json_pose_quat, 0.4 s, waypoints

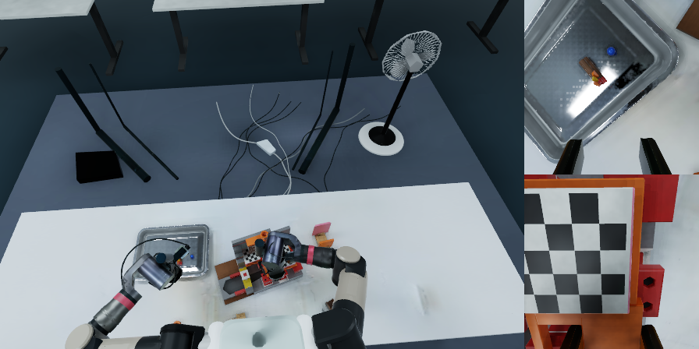R 327 -74 104, 1 -2 -100, -96 -26 0, 41. L 346 344 169, 35 0 -94, -66 -71 -25, 45. Camera -96 -14 1426, 57 -3 -82, -8 -100 -2
{"right": {"position": [0.327, -0.074, 0.104], "rotation": [0.005, 0.795, -0.607, 0.007], "gripper": 0.041}, "left": {"position": [0.346, 0.344, 0.169], "rotation": [0.069, -0.910, 0.375, -0.163], "gripper": 0.045}}

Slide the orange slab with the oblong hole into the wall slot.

{"right": {"position": [0.335, -0.073, 0.104], "rotation": [0.005, 0.793, -0.609, 0.009], "gripper": 0.000}, "left": {"gripper": 0.046}}
